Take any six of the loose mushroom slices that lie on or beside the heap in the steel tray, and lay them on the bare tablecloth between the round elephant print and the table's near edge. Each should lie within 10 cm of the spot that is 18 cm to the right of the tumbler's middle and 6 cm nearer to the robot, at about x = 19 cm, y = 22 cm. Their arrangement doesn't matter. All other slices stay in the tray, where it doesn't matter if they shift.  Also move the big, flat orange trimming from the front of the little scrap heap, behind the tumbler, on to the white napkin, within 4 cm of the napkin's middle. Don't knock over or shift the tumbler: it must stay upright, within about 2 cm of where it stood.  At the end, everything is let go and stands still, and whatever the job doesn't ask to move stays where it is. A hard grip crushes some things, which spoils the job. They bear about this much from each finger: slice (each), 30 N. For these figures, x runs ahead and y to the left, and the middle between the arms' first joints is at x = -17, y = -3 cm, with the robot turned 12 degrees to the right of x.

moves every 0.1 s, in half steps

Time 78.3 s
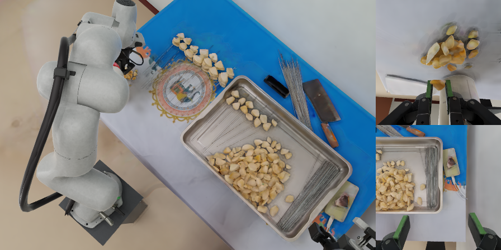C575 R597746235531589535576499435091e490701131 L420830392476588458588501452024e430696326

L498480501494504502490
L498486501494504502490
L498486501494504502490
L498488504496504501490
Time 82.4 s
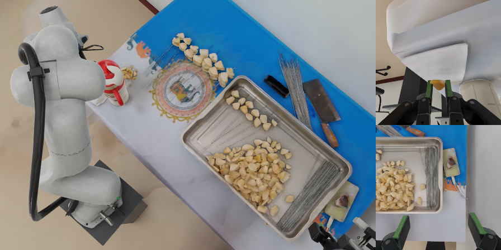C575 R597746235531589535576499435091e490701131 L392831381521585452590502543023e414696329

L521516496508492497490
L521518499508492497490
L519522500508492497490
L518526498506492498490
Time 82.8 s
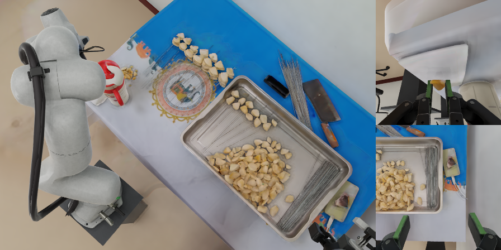C575 R597746235531589535576499435091e490701131 L393832380521585452590502544023e415696329

L516522499506492498490
L514518500506492498490
L514514500508492497490
L516510502508492497490
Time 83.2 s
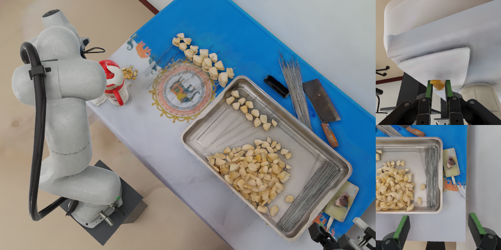C575 R597746235531589535576499435091e490701131 L393834379521585452590503544023e415697330

L516508502508494497490
L512506500506494498490
L509500499
L506496498
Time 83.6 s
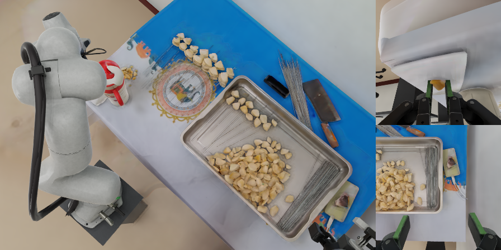C575 R597746235531589535576499435091e490701131 L394836380523586455589501546023e415697330

L503492498
L502490499
L502492499
hold
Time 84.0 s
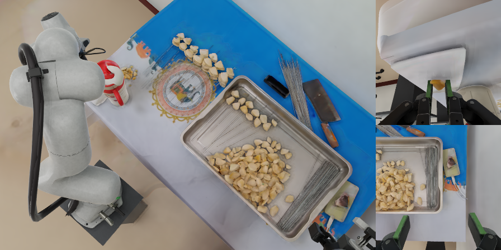C575 R597746235531589535576499435091e490701131 L395835380524587456588500547023e414695329

hold
hold
L498504501
L498504501
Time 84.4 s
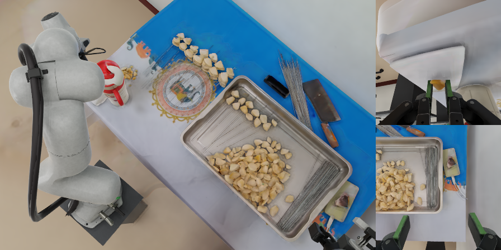C575 R597746235531589535576499435091e490701131 L395835380524587456588500547023e414695328

L496504501
L496504501
L496504501
L496504501
L496504501
L496504501
L496504501
L496502501
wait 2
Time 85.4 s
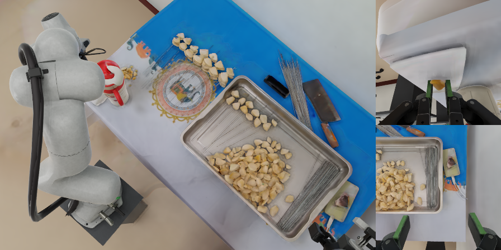C575 R597746235531589535576499435091e490701131 L395835379524587456588500547023e414695329

hold
hold
L498498504500502500518
L498498504500502500518
L497498502500502500518
